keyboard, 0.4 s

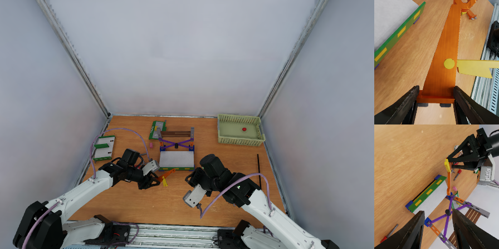R 15 651 227, -60 75 29, -66 -67 34, 34. L -149 768 270, 73 69 2, 40 -39 -83, 40. Camera 895, 0 77 63, 100 0 0

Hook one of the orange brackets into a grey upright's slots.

R> x1 L> d43 r14 s39 k4 e8 l4 x40
